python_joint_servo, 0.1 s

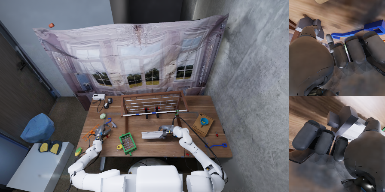R joints -49 -45 -26 -127 -30 -31 54, 441 -79 119, -32 29 -90, -94 -3 33, 61, tips -58 -134 232, -57 -213 233, -17 -147 130, 6 -146 128, 25 -145 122. L joints 35 71 66 -78 -24 -12 33, 565 429 40, 39 -42 -82, 74 68 1, 24, tips -77 148 218, -78 181 218, -37 148 124, -17 150 124, 3 154 118. Camera -89 39 1346, 63 2 -77, 0 -100 -3
right.servo_j([-0.854, -0.785, -0.449, -2.213, -0.526, -0.534, 0.944])
right.gripper.move(0.061)
right.move_thumb(-0.058, -0.134, 0.232)
right.move_index(-0.057, -0.213, 0.233)
right.move_middle(-0.017, -0.147, 0.130)
right.move_ring(0.006, -0.146, 0.128)
right.move_little(0.025, -0.145, 0.122)
left.servo_j([0.609, 1.243, 1.157, -1.353, -0.421, -0.214, 0.583])
left.gripper.move(0.024)
left.move_thumb(-0.077, 0.148, 0.218)
left.move_index(-0.078, 0.181, 0.218)
left.move_middle(-0.037, 0.148, 0.124)
left.move_ring(-0.017, 0.150, 0.124)
left.move_little(0.003, 0.154, 0.118)

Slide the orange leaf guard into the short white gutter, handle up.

right.gripper.move(0.019)
left.servo_j([0.662, 1.244, 1.045, -1.344, -0.380, -0.183, 0.514])
left.gripper.move(0.026)
left.move_index(-0.078, 0.180, 0.218)
